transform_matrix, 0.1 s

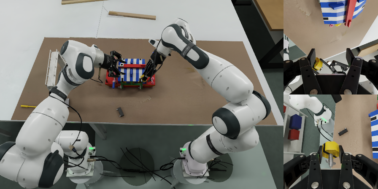R 340 -33 316, -46 51 -73, 86 6 -50, 38. L 386 83 336, 22 -66 -72, 93 -7 35, 64. Camera -189 -7 1126, 46 -1 -89, 0 -100 2
right matrix: 0.214 0.863 -0.457 0.340 0.858 0.058 0.511 -0.033 0.467 -0.501 -0.728 0.316; gripper: 0.038
left matrix: 0.277 0.935 0.223 0.386 0.751 -0.066 -0.657 0.083 -0.599 0.349 -0.720 0.336; gripper: 0.064

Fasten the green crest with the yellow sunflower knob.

right matrix: 0.351 0.818 -0.455 0.335 0.790 0.002 0.613 -0.058 0.502 -0.575 -0.646 0.325; gripper: 0.000
left matrix: 0.396 0.903 0.166 0.399 0.683 -0.169 -0.710 0.033 -0.613 0.395 -0.684 0.338
